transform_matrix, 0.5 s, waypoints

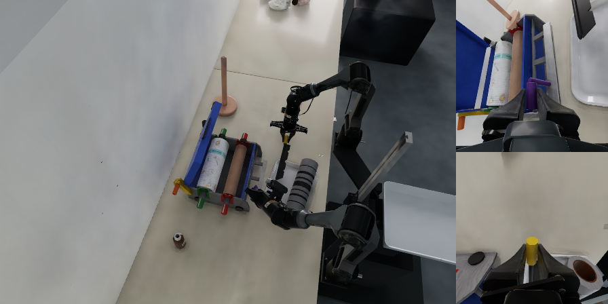R 262 -220 67, -3 25 -97, -100 4 4, 16. L 344 102 125, 51 -62 -60, -77 0 -64, 16. Camera 316 639 1234, 13 -52 -84, -97 -25 0
right matrix: -0.053 -0.998 -0.027 0.262 -0.966 0.044 0.254 -0.220 -0.253 0.040 -0.967 0.067; gripper: 0.016
left matrix: -0.391 -0.769 0.506 0.344 -0.788 -0.004 -0.615 0.102 0.475 -0.640 -0.604 0.125; gripper: 0.016

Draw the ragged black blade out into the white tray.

right matrix: -0.150 -0.983 -0.104 0.256 -0.955 0.117 0.272 -0.133 -0.256 0.140 -0.957 0.057; gripper: 0.000
left gripper: 0.009
